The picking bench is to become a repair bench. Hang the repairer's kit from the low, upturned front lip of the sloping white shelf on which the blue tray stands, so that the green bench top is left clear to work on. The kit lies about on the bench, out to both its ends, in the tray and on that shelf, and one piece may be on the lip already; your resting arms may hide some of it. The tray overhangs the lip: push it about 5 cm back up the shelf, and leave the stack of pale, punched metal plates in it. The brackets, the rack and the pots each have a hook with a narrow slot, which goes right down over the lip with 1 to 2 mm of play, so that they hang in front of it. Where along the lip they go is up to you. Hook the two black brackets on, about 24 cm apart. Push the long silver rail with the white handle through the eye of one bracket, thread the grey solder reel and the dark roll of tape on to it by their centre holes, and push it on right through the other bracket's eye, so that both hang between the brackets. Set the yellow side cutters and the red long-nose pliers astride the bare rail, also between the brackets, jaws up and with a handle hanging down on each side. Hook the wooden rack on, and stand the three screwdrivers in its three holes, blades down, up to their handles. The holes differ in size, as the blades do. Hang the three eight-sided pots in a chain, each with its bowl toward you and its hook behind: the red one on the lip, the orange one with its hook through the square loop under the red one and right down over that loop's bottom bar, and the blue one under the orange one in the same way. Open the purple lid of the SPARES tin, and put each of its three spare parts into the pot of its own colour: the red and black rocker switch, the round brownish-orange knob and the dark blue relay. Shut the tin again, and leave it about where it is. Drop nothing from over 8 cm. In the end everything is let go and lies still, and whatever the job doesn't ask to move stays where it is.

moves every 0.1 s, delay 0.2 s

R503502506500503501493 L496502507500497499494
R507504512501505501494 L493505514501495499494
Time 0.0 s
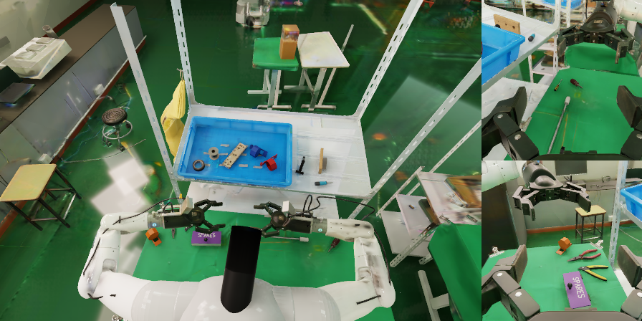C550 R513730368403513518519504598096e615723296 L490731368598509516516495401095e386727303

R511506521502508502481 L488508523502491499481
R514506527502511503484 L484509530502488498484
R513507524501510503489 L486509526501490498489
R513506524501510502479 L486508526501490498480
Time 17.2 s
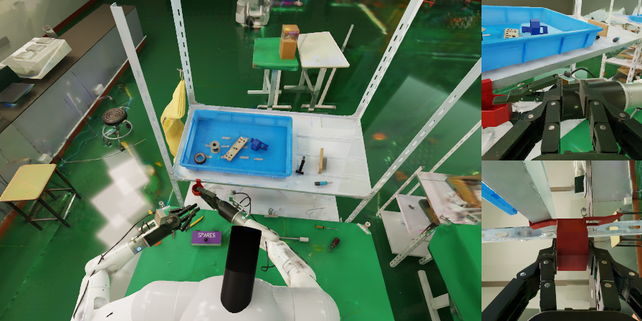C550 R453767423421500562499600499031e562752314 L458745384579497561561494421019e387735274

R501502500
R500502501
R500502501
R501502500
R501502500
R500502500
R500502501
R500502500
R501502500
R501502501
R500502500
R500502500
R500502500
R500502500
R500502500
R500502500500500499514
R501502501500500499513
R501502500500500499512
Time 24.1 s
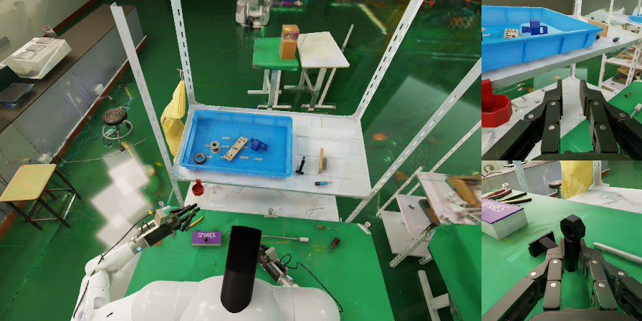C550 R518815378438515577579511561016e576759267 L458745384579497561561494421019e387735274

R500499500500500500485
hold
hold
hold
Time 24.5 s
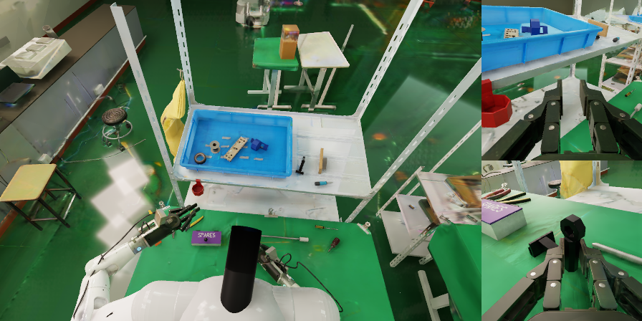C550 R519815378438515577579511561016e576758266 L458745384579497561561494421019e387735274

hold
R500494499
R500489498
R499481497499501503490
R499475497498501505490
R496472502492502513490
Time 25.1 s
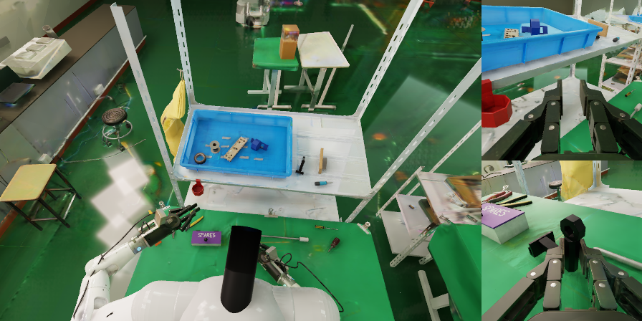C550 R518811377438515577579514560016e577757262 L458745384579497561561494421019e387735274

R494472507487503521490
R491474510484503527490
R490476513480503532490e509498511
R489475515479502533490e509499515
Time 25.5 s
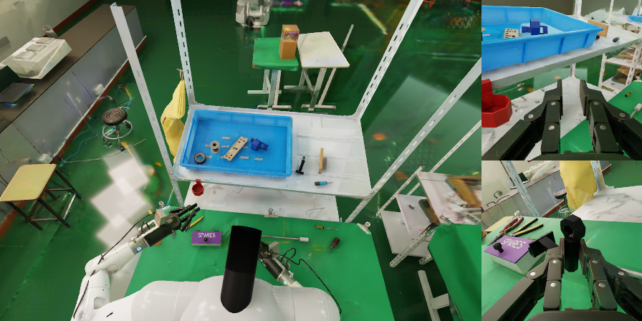C550 R516801379437510577572546552016e581755259 L458745384579497561561494421019e387735274

R489475516480502533490
R489476515480502533490
R488476515479501534490
R488475515479500534490
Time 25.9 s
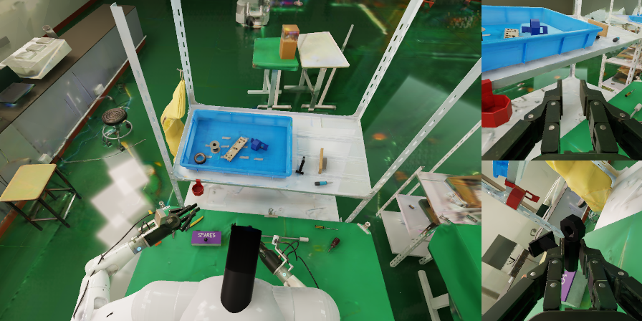C550 R511792384437501578538588529016e583755264 L458745384579497561561494421019e387735274

R489475515480499534490
R489476515480498534490
R488476515479498534490
R488474515479497533490e502500519
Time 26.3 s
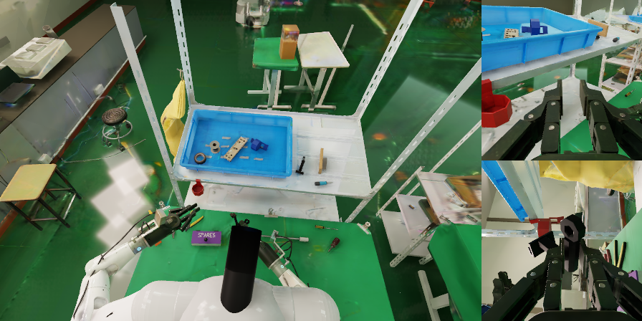C550 R506784390437493578487599499016e583756270 L458745384579497561561494421019e387735274

R488475515479496533490e502499520
R489475515479495533490
R489476514479495533490
R488475514480495533490
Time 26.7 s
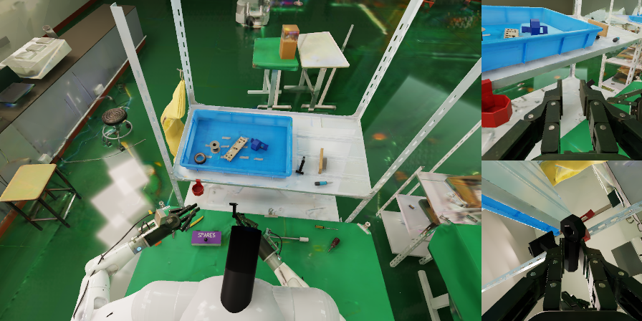C550 R501776395438486577443575468016e583756277 L458745384579497561561494421019e387735274

R488475515480494534490
R489476514481494532490
R490477513482494529490
R492482509487495521490
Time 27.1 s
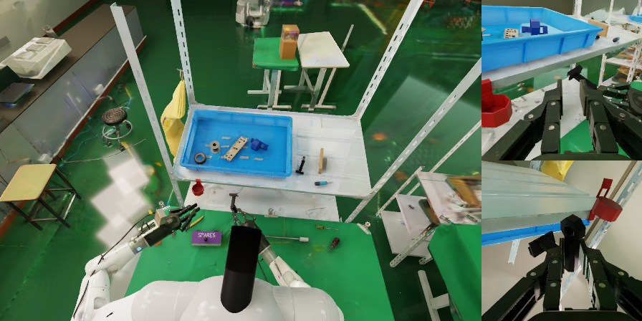C550 R495767401441479578420527446016e581756284 L458745384579497561561494421019e387735274

R495487507492497514490
R498493504496499507490
R499496502
R500498501
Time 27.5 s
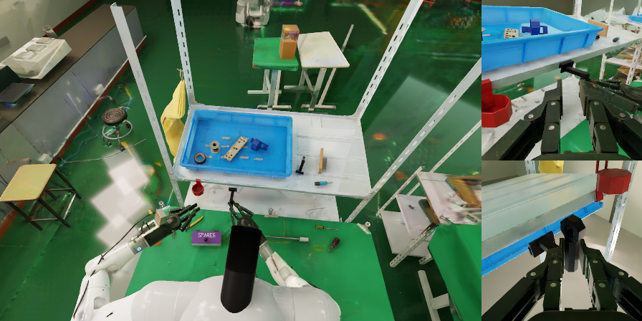C550 R493762403442476578420501440016e580756287 L458745384579497561561494421019e387735274

R500498501
R500498501
R500497501
R500497501
R501497500
R501498500
R501498501
R501498501
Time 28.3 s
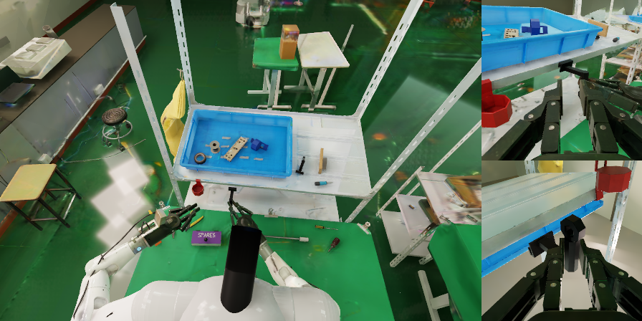C550 R492762403442476578420500440016e580756287 L458745384579497561561494421019e387735274

R501498501
R501498501
R501498501
R501498501
R501498501
R501498501
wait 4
R500499502
R500499504
R500499508
R500499511
R500499511500500499490
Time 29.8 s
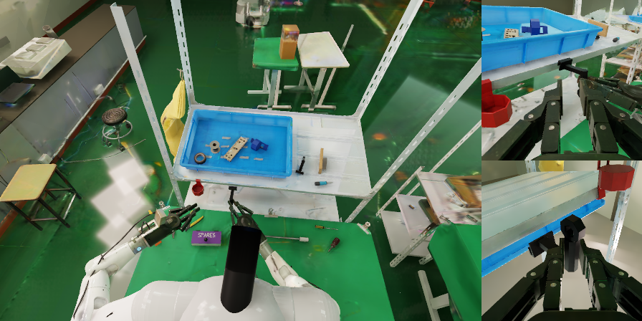C550 R493761405442476578420500440016e580756288 L458745384579497561561494421019e387735274

R499500510
R500501508
R500501506
R499502504
